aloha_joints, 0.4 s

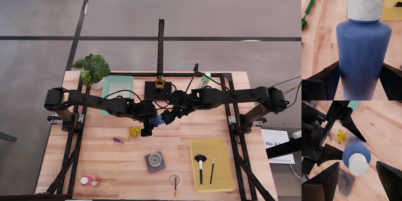R joints -2 89 74 -39 -2 54, 7 -52 204, -1 58 -81, 57 -66 -48, 49. L joints 2 102 67 -17 -1 1, 7 0 132, 2 -64 -77, -100 -1 -2, 48. Camera -296 12 1025, 43 2 -90, 1 -100 -1
[0.040, 1.773, 1.177, -0.304, -0.012, 0.026, 0.60, -0.027, 1.555, 1.289, -0.683, -0.035, 0.935, 0.62]

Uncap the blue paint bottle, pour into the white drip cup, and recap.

[0.040, 1.773, 1.177, -0.304, -0.012, 0.026, 0.45, -0.026, 1.576, 1.283, -0.660, -0.033, 0.935, 0.63]
